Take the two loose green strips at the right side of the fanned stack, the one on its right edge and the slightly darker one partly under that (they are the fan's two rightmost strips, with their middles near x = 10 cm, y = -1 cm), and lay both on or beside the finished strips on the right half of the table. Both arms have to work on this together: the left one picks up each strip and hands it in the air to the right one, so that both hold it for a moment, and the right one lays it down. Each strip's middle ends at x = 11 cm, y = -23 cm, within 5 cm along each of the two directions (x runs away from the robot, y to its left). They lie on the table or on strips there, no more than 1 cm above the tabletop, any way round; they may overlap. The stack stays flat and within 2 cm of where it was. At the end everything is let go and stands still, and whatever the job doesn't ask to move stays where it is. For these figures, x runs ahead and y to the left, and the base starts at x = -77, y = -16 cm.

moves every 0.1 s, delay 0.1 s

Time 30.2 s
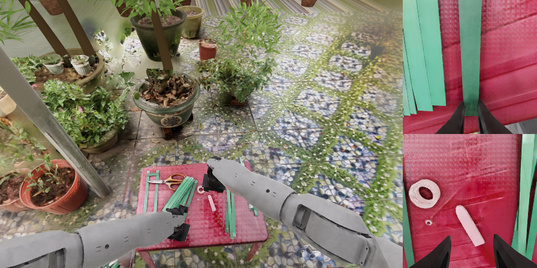C550 R516726350501600501599499484043e578627273 L476741302501600499596499473014e406622252 E500549

L518470506501494500490
L531482509501495499490
L543492504501497498490
L544497503
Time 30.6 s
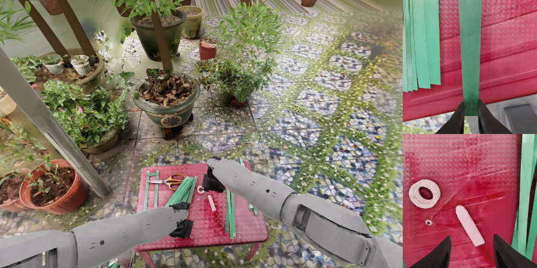C550 R516726350501600501599499484043e578627273 L482733304500600499598500479014e406621252 E500549

L540498502500498498490e524505515
L531500502500497499490e521502515
L524498506
L519496508501498500490
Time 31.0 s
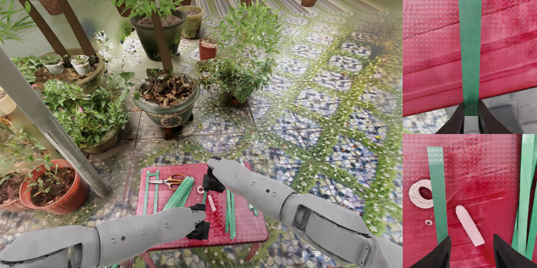C550 R516726350501600501599499484043e578627273 L498733302502600498598497481014e415625257 E500549

L516496507
L514497504
L513498503500499500490
L510498503e508497509
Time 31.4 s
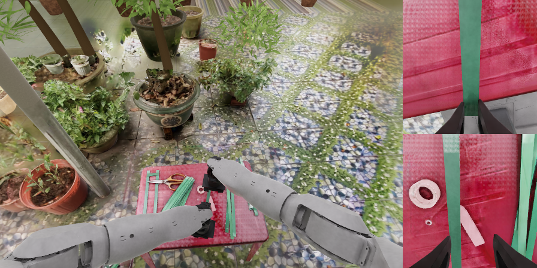C550 R516726350501600501599499484043e578627273 L503733304502600499598498482014e419626258 E500549

L508498503e506496509
L508496507501499500490
L508497506
L507497503
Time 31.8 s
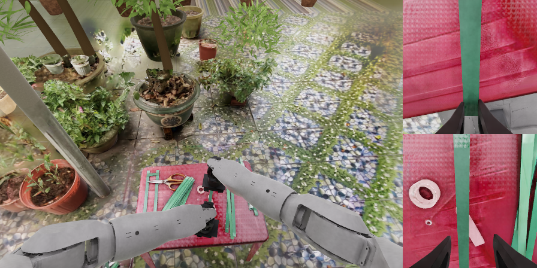C550 R516726350501600501599499484043e578627273 L506733304501600499599498483014e422626260 E500549

L505497502
L501498502
L499498503
L500498503
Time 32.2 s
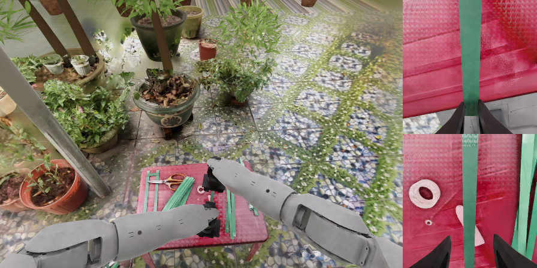C550 R516726350501600501599499484043e578627273 L508733304502600499599498484014e423627261 E500549

L500498503
L500498502
L500498502
L500498501
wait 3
R498506500500500499490
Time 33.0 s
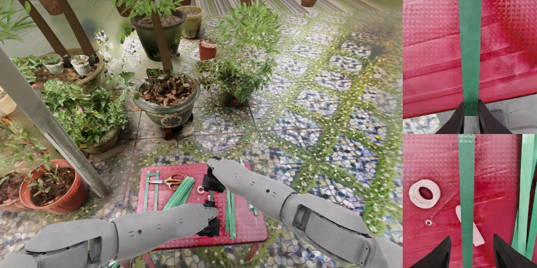C550 R516726350501600501599499484043e578627273 L507733305501600499599498484014e423626261 E500549

R497511500500500499490
R495511500500500500494
R494505499
R496504499
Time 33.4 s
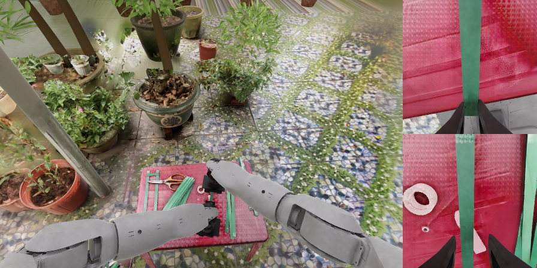C550 R515730350501600501599499484033e575627273 L507733305501600499599498484014e423626261 E500549

R498506499e496495505
R500507500e495494506
R499505502
R498503504
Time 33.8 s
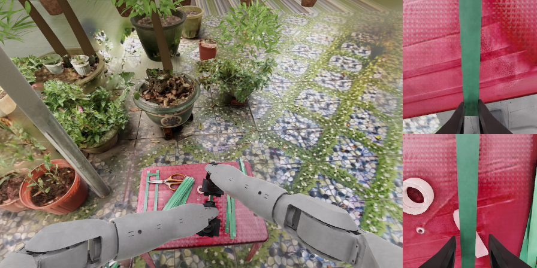C550 R515734348501600500599499484033e573626274 L507733305501600499599498484014e423626261 E500549

R497502503
R497501500500500500466
R498500500500500500466
R499499500500499500481
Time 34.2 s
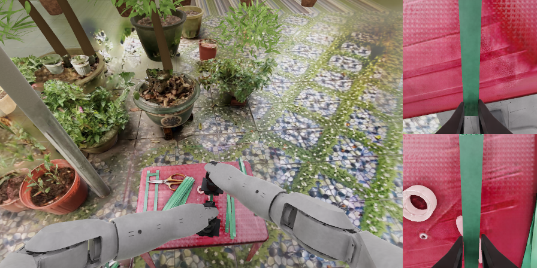C550 R515734349501600500599499484016e571626275 L507733305501600499599498484014e423626261 E500549

R500499499500499500487
R500499500500500500487
R500500500500500499487
hold
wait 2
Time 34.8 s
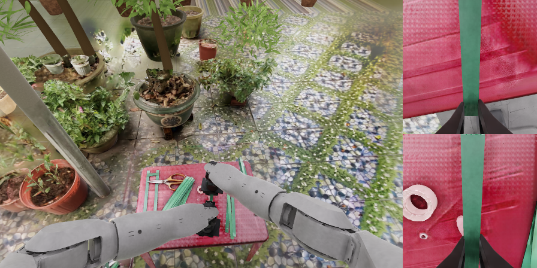C550 R514734349501600500599499484014e571626275 L507733305501600499599498484014e423626261 E500549

hold
L500499500500499500514
L500499500500499500513
L500500500500500500511
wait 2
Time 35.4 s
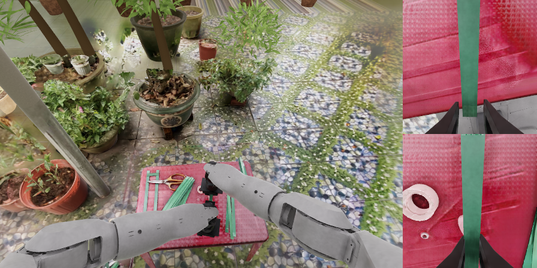C550 R514734349501600500599499484014e570626275 L507733305501600499599499485025e423626261 E500549

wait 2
L500493499
L500487499
R512499500500499500490 L495482499
R523499500500498501490 L487481501
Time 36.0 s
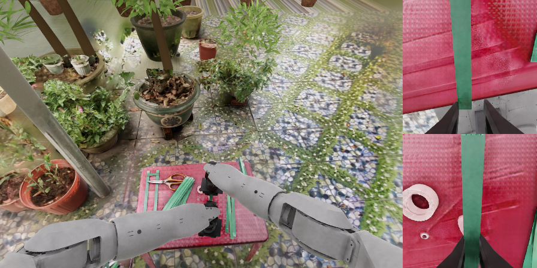C550 R514734349501600500599499484014e571626275 L509730304502600499599498484025e422626261 E500549

R534500501500497500490 L473485501
R546503502501497499490 L465489500
R539503502 L470493499
R532503501500498500490 L472495499
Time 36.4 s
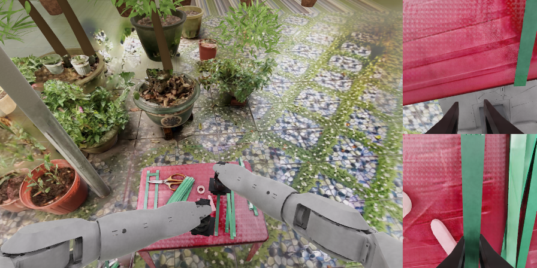C550 R526735350501600501599499488014e580626274 L500725304501600500599499485025e414622260 E500549

R527503500 L477495498e481487498
R519502499500497500490 L480495497e483488499
R517502500e514492504 L483495501
R514504500500498500490e510492506 L484498500
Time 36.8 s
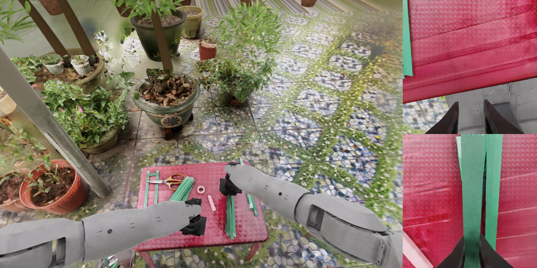C550 R536737350501600501600499491014e587625274 L493723304502600500599498485025e407619258 E500549

R510502504 L486499498
R509501506 L490499497
R509503503501499500490 L491499498
R507504501 L491499499
